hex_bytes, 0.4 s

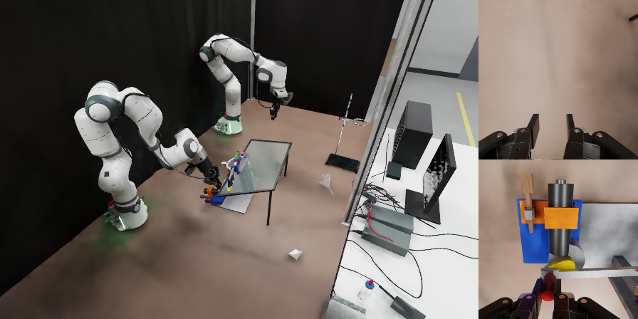R -110 970 1084, 50 85 -16, 33 -2 94, 17. L 230 838 1601, -3 100 3, -46 1 -89, 36. Camera 1122, 0 60 80, 100 0 0

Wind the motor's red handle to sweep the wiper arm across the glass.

7B5840815800800800FFF8008008008008008009AA
